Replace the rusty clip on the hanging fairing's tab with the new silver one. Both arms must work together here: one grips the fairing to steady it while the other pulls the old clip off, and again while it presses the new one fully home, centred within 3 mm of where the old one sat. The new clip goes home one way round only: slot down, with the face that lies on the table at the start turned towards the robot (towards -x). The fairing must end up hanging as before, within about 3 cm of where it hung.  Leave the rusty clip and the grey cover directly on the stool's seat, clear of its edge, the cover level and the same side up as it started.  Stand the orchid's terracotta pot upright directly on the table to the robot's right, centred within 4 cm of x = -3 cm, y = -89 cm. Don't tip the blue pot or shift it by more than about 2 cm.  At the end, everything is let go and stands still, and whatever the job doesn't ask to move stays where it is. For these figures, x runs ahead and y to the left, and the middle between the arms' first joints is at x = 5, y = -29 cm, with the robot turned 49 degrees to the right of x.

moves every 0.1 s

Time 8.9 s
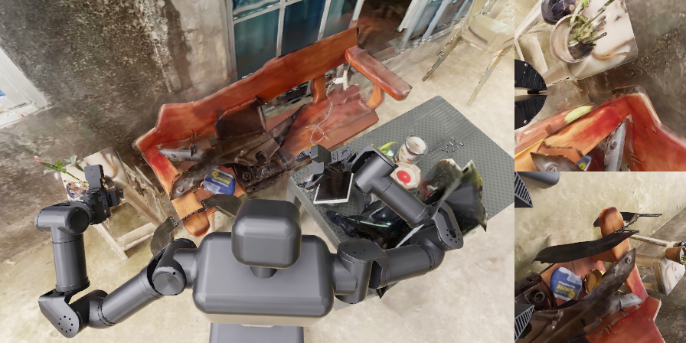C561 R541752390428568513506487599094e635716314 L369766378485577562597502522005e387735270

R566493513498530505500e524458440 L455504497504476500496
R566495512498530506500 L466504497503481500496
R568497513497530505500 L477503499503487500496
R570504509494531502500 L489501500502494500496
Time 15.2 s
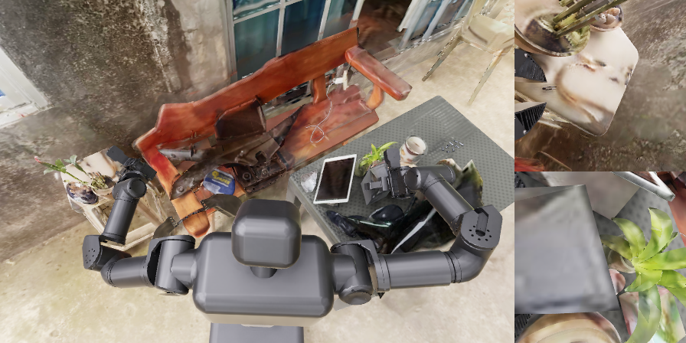C561 R631784393496594534599500512093e639690302 L358789412435566538548497588024e390745303

R508437501502497500490e503500485 L538462475502523501514
R501436506505497502490 L539463475502524501519e486476449
R497439508506498503490 L538465476501524502514e497487452
R476455518513499508490 L538470479501526502518
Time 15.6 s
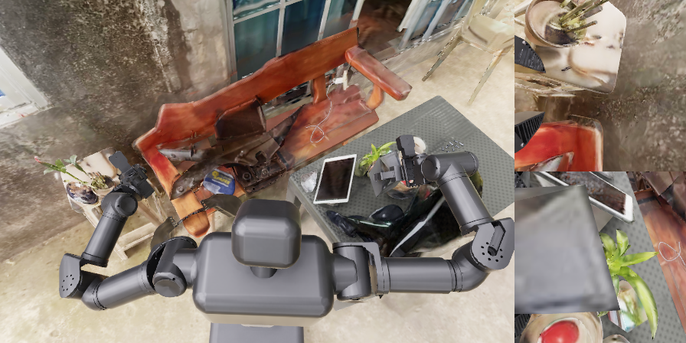C561 R630761395492592539599503515093e640689297 L375775403453565560577495564045e384737284

R461468528518500511490e503508484 L538471482502528502512
R463483521514500510490e500494486 L520484488501516501508
R467483517514500508490 L520486491500517501511
R455481523517498510490 L535484491500528501509
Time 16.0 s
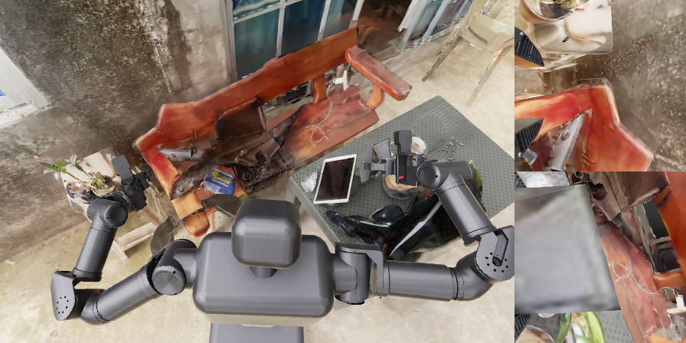C561 R614752405479578560598513517093e640689292 L388767398477564574594495534058e385735274

R445485517514490507490 L537480489500533502514
R445489511510484502490 L536482490500533503511
R444492505506478497490 L536482491500533503515
R445494500504473492490 L538483491500533502510
